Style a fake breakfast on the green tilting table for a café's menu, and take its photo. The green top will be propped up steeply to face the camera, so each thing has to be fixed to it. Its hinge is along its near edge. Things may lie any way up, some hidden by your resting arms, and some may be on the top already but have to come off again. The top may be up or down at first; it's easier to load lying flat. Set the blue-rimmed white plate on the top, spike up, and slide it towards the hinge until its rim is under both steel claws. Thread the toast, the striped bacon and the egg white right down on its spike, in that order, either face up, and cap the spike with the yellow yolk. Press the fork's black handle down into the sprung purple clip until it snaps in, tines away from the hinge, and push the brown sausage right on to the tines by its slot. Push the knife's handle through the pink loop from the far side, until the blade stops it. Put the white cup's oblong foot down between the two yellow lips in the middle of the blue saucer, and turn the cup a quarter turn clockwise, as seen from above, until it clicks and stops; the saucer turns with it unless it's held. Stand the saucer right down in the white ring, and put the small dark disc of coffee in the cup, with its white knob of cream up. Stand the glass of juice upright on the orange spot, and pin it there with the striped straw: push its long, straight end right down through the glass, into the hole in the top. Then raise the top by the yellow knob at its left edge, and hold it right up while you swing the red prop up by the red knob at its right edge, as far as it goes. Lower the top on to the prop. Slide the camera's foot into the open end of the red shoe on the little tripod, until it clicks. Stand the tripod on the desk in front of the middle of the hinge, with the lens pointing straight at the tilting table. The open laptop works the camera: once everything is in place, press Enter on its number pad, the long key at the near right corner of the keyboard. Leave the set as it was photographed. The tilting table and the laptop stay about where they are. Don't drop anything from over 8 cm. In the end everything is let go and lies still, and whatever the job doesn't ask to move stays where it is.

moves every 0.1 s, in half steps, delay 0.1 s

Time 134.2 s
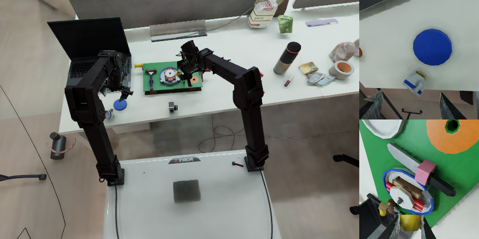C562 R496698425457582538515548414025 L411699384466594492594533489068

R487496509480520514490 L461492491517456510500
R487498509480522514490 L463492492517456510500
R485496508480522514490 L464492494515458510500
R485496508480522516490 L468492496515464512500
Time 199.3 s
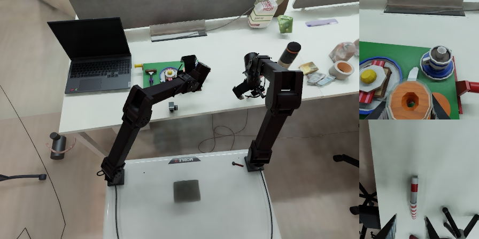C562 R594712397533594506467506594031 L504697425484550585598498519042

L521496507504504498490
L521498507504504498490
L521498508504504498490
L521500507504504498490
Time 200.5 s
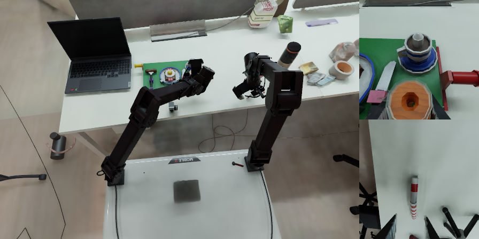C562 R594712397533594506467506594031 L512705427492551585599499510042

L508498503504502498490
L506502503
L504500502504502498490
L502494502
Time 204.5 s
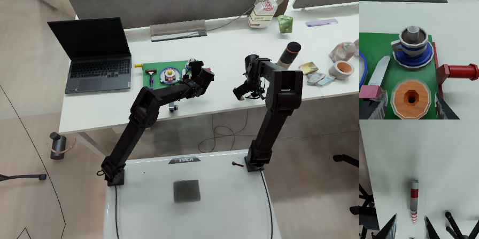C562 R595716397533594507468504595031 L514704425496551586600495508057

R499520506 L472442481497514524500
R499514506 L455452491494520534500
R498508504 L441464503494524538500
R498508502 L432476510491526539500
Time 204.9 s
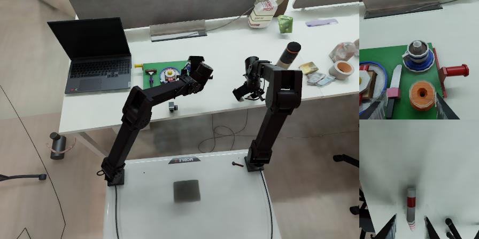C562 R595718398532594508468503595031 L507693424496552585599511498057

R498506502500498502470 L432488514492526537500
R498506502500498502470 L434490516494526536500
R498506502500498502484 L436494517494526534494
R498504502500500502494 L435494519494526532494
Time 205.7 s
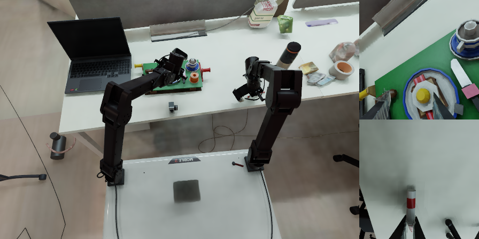C562 R595718398531595508468502595007 L481690432497558581582548469050

R477448503498504520494 L435498521495524530500
R461440506497508530494 L435500519495524530500
R445448506496510534494 L435502519495524530495
R437458505494510534494 L435502519497524530495
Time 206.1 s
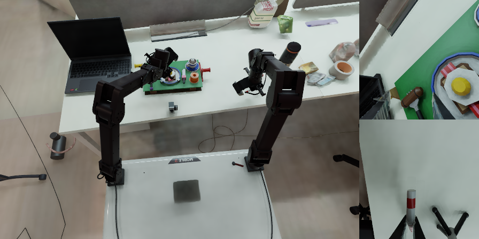C562 R589708401515599507471498596007 L467690437496560580568560458047

R435466507492510533494 L438502517497526530500
R431468508492510531494 L439504519495526530500
R431470508492510531494 L450504516495522526500
R429470508492510531494 L462504514495520522500
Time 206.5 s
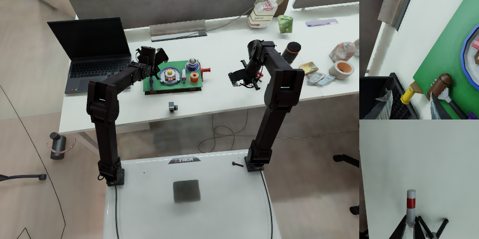C562 R576702404495600504477495597007 L455690442495561579550570449045

R428470510495510530494 L475508507496516516500
R428470510495510530494 L481510506496514514500
R428468512495510530494 L483512506497512512500
R430468512493508529494 L483514506497512512500
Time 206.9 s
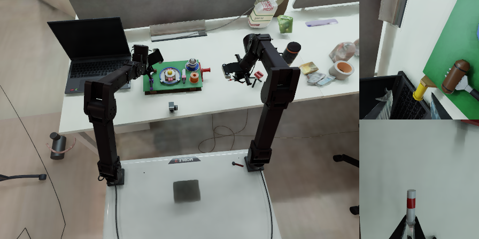C562 R563696407477597502483494598007 L450691443495562578539573444045

R428468512493508529494 L483512508497512510500
R428470510493510529494 L485510508497512510500
R426468510495510530494 L485512508497512510500
R426466512494508532494 L485512506497512512500
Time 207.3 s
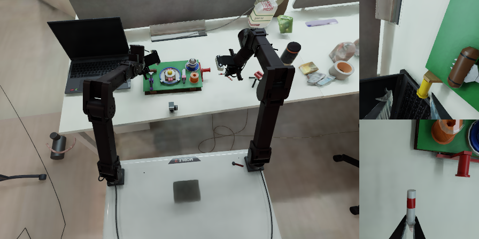C562 R550691411460592501489494599007 L446693445495563577531575441045

R428466514494508532494 L485514508497510512500
R428466512492508531494 L487514509497510512500
R441470509493508525494 L489516509497512510500
R453476507496506520494 L489518509497512510500
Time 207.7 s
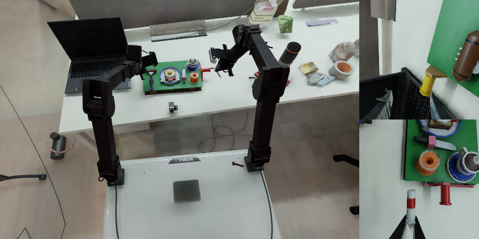C562 R538686414445583501494495600007 L443695447494564576523576439045

R465480506496506516494 L489518509499512510500
R469482506498504514494 L491520509499512510500
R471482505498504514494 L495522509499510510500
R471482505498504514494 L497526506497510510500
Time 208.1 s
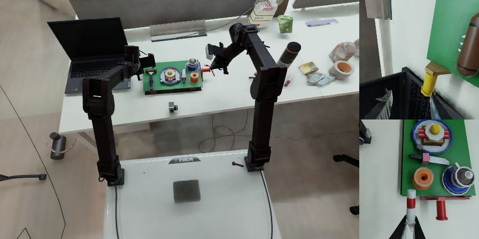C562 R533684415439579501497497600007 L440698448493564576515576437045

R469482506498504514494 L497524506497510508500
R469482506498502514494 L497522508497508508500
R469482506498502516494 L501516506498506504500
R471482505498504516494 L502508502
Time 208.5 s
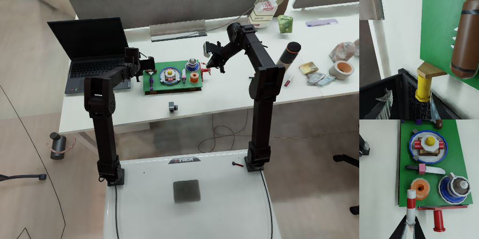C562 R529682417434575501499498600007 L440702450493565575509576435045

R471482505500504514494 L504502500
R471482505500504514494 L504502500
R469478504500502516494 L504502500
R471476505500502516494 L504502500
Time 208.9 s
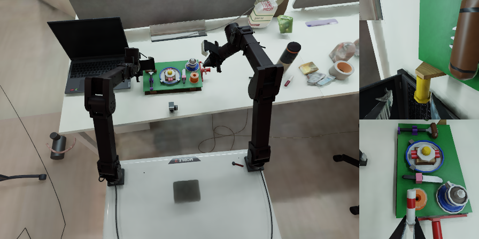C562 R525682418429570502502498600007 L440702450493565576508576435045

R469478504498502518494 L504502500
R469482504498504518494
R469488504498504518494
R471486505498504518494
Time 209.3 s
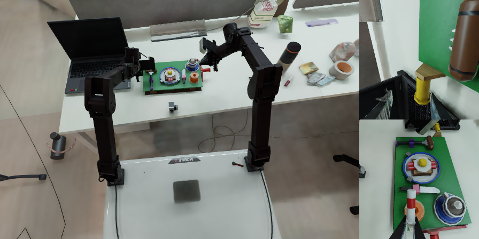C562 R520681420423564503504500600007 L440702450494565576508576435045

R479480504500502514494
R482482502500502514494
R482484500500502514494
R480484502500502516494
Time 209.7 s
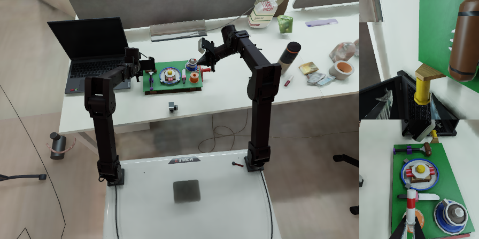C562 R517682421419559504506502600007 L440702450494565576508576435045

R482486502502502516494
R484488500502502516494
R488488501502502514494
R490482501503500510494
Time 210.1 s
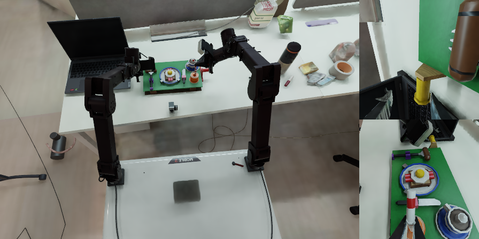C562 R516683421415553505508503600007 L440702450494565576508576435045

R492480501503500506494
R494480497
R494480497
R494480497
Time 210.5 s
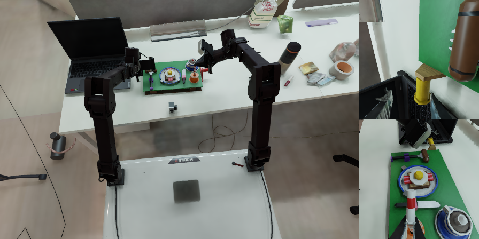C562 R515683421415552506509503600007 L440702450494565576508576435045

R494480497
R496484498
R498490500
R500496500
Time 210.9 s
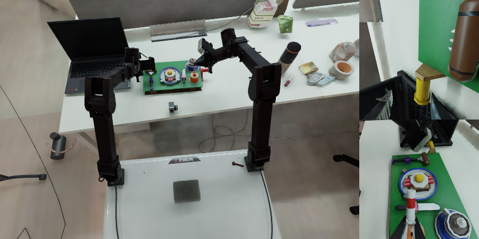C562 R515681421414550506508502600007 L440702450494565576508576435045

hold
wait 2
R502504500500500496494
R504508502503500492494
R506514503503500492494
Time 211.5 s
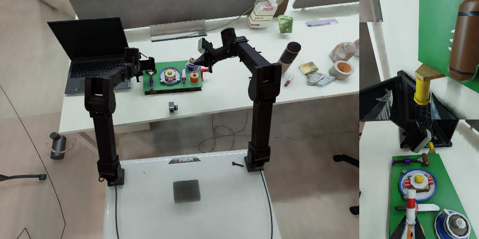C562 R515681421414551506508502600007 L440702450494565575508576435045

R504522500501500494494
R504524500
R504526502
R504526504
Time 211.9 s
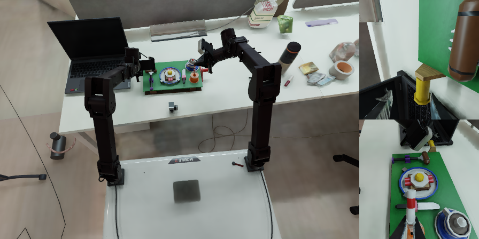C562 R515682421414551506508501600007 L440702450494565575508576435045

R504526502
R504528502
R504530504
R504528504
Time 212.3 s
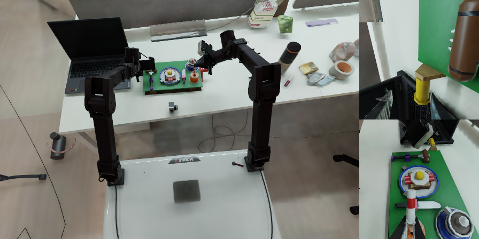C562 R515684421414551506508501600007 L440702450494565575508576435045

R504530504
R504530502
R504528502
R504528504
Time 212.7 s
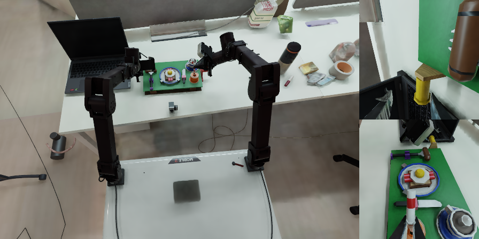C562 R515687421414551506508501600007 L440702450494565575508576435045

R504530504
R504530502
R504530502
R504530502
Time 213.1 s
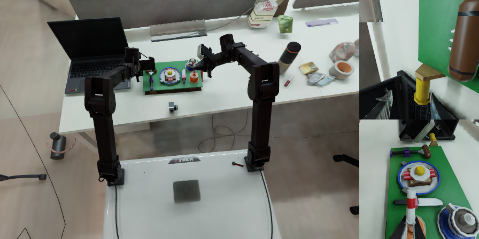C562 R515689421414551506508501600007 L440702450494565575508576435045

R504528502
R504530502
R504530502
R506530503
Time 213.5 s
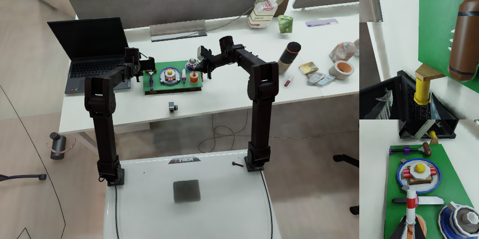C562 R515692421414551506508501600007 L440702450494565575508576435045

R506528503
R504530502
R504528502
R504528504
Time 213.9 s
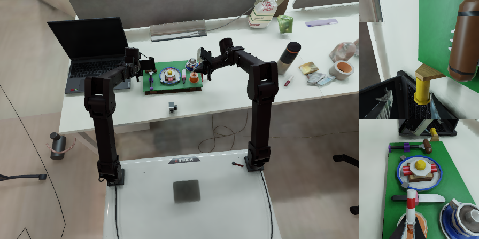C562 R515695421414551506508501600007 L440702450494565575508576435045

R504530504
R504530502
R502530502
R502530504
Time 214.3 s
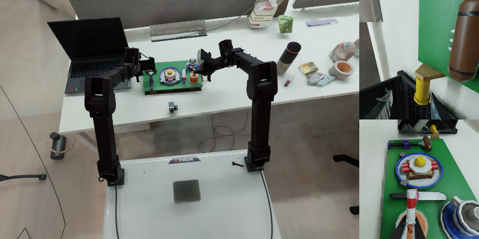C562 R515697421415552506508501600007 L440702450494565575508576435045

R502528504
R502522502
R502516502
R502514502
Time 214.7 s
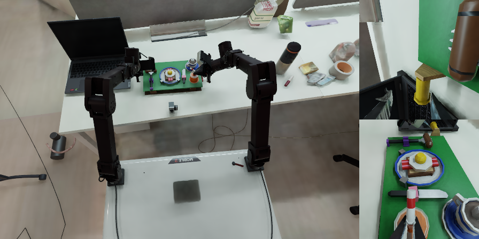C562 R515699421415552506508501600007 L440702450494565575508576435045

R502514502
R502514502
R502514502
R502512502
R502510502
R502510502
R502510502
R502510502500502496514
R502508502500502496511
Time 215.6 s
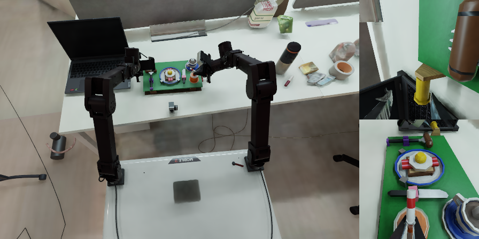C562 R515700421415552506508500600010 L440702450494565575508576435045

R514488500498500498507
R525458495
R523452493491508505500
R519452494489516511500
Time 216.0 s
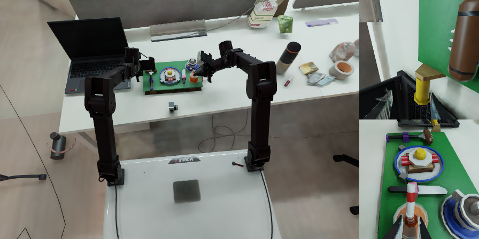C562 R518698421416554507509502600017 L440702450494565575508576435045

R512458497482526516500
R508464499478530520500
R510466503475532521500
R507466505475532523500
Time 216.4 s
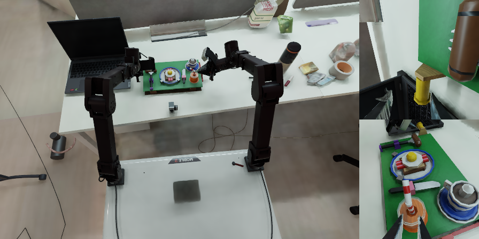C562 R521694422415550516527515595017 L440702450494565575508576435045

R507470505477532524507
R507472507477534522506
R507476509478534520506
R509480511478534520500
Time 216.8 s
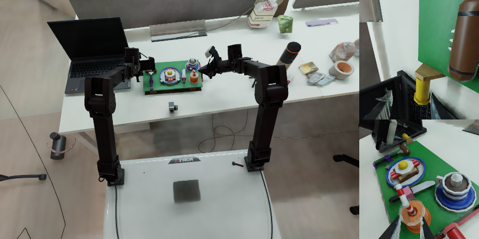C562 R522692423414544528544533584024 L440702450494565575508576435045

R509482511478534520505
R509482509478536520500
R507480509478536520505
R505480511478534520500
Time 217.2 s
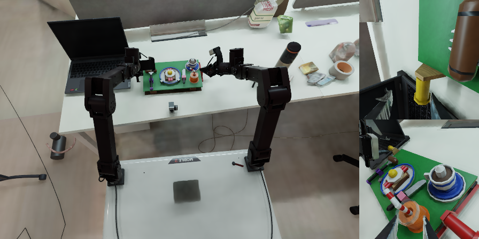C562 R524692425418541541557549565030 L440702450494565575508576435045

R507482511478534520505
R507484509478534520500
R507484507478534520500
R507484509480534520500
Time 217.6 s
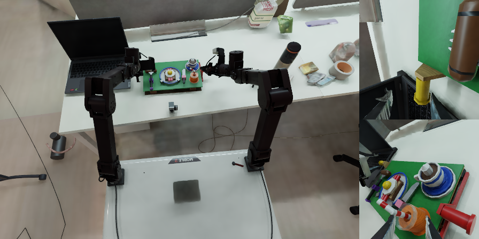C562 R526692427425540552564564543034 L440702450494565575508576435045

R507484509480536520506
R507484509480534520506
R507484509480534520506
R509486509478534520500
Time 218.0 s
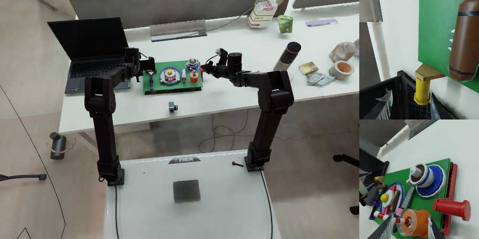C562 R528692429433542562564574519041 L440702450494565575508576435045

R509486507478536518500
R509488505478536518500
R509492505478534520500
R509494505476534519500
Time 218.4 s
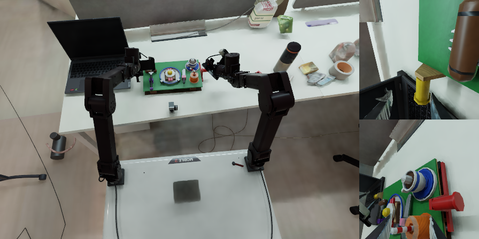C562 R530692431444545569558581494043 L440702450494565575508576435045

R509494505476536519500
R507490507478536520500
R509488509478536520500
R509490507478536520500
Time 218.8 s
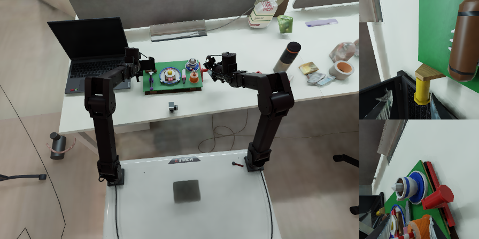C562 R532694433455552573546583469043 L440702450494565575508576435045

R507494507478536518500
R507496507478536518500
R507500509478536520500
R509508507476536519500
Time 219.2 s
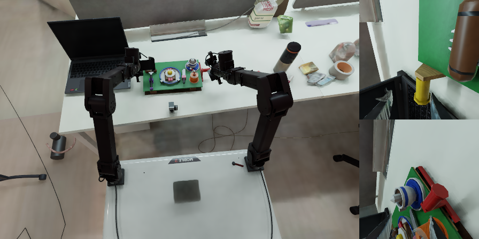C562 R534694435466558574529581450043 L440702450494565575508576435045

R507512507478532516500
R503510506482526514500
R503508506486522513500
R501506506489520511500
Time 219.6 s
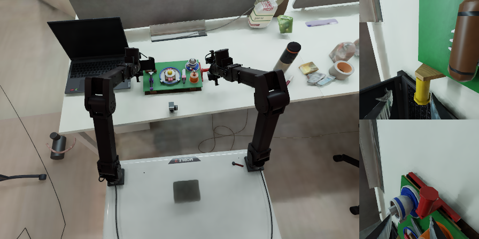C562 R535698436473564572513576436043 L440702450494565575508576435045

R501506508489518509500
R499506506491514507500
R502500502495508505500
R502494502
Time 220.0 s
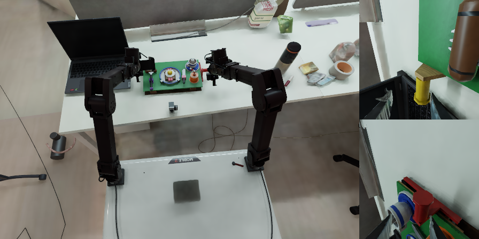C562 R536700437477568570505573431043 L440702450494565575508576435045

R500492502
R500492502
R500492502
R500492502
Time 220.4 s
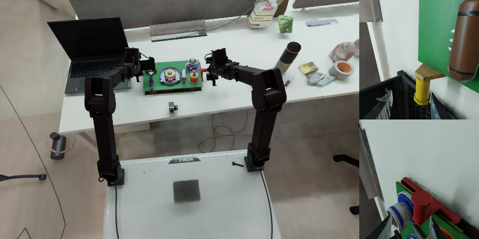C562 R536700437477568570504573431043 L440702450494565575508576435045

R500494502
R500496500
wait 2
R500504504 L500508504
R499512506 L499514506
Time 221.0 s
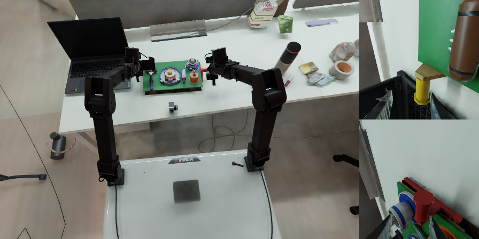C562 R536700437477567570504573431043 L440703450494565575508576435045

R497520510 L501518510
R497524512 L501516512
R497522512 L501514512
R497516512 L499512510
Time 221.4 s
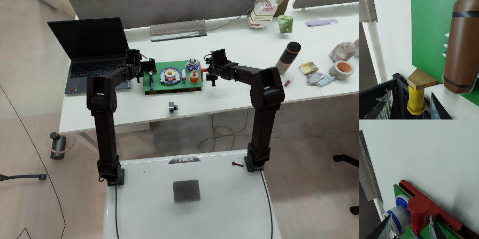C562 R536703438477568570504572431043 L440707451494566575508575434045

R495512507 L499508508
R495514507 L499506508
R495514507 L501508510
R495516507 L499510508
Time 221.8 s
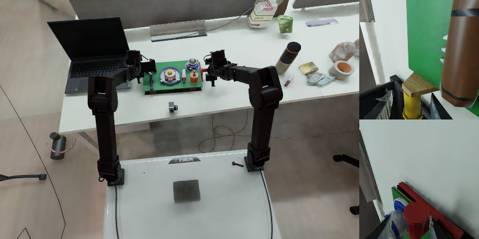C562 R536706439477568570504573431043 L440709452494566575508575435045

R495512507 L499506506
R497508506 L499502506
R498504504 L502500504
R498504504
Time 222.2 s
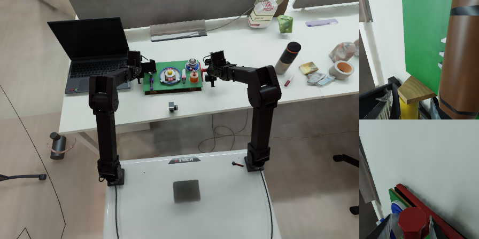C562 R535707440477567570503573431043 L440710453494566575508575435045

R498504502500500500460 L502498502502502500460
R498504502500500500460 L500498502502502500460
R498502502500500500473 L500500502502502500471
R498498504502500500483 L500500502502500500482
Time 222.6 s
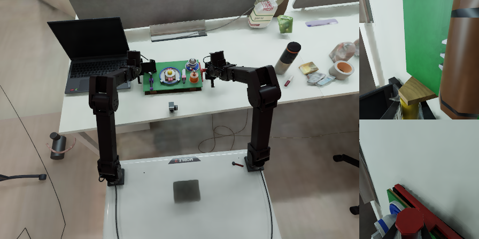C562 R535707440477568570504572431018 L440710453494565575508576435018

R498498504502500500483 L500500502502500500482
R498498504502500500483 L500500502502500500482
R498498504
R498498504
R498498504
R498498504
R498498504
R498498504
R498498504
R498498504
R502500502 L498488500
R504502500 L496476500
R504502500 L496462496
L497448490
L498434486
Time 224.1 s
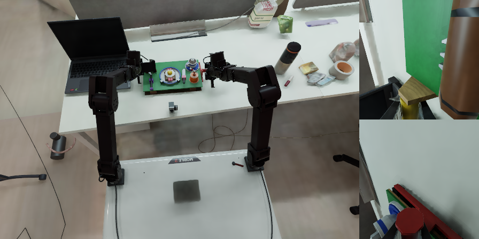C562 R535708440476568570504573431018 L440709452494567574508574434018

R504500500 L500424486
R506500501 L500422480
R504500500 L503422476
R504500500 L503424472
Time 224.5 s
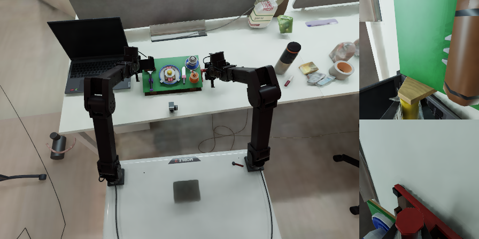C562 R535708440476567570505573432018 L440699448495567574509574434018

R504500500 L504428468
L502434462
L503438458
L503446458
